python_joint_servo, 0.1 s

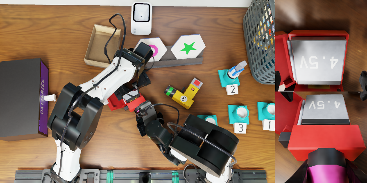R joints 54 113 17 65 21 13, 254 6 13, 75 45 -48, 52 -86 1, 37. L joints -32 118 87 -59 0 -62, 327 46 56, 0 0 -100, 49 -87 0, 89. Camera 26 34 900, 33 -2 -94, 0 -100 2
right.servo_j([0.951, 1.975, 0.303, 1.128, 0.361, 0.221])
right.gripper.move(0.037)
left.servo_j([-0.561, 2.065, 1.518, -1.023, 0.003, -1.084])
left.gripper.move(0.089)

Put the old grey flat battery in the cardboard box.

right.gripper.move(0.000)
left.servo_j([-0.557, 2.104, 1.506, -1.003, 0.003, -1.073])
left.gripper.move(0.090)
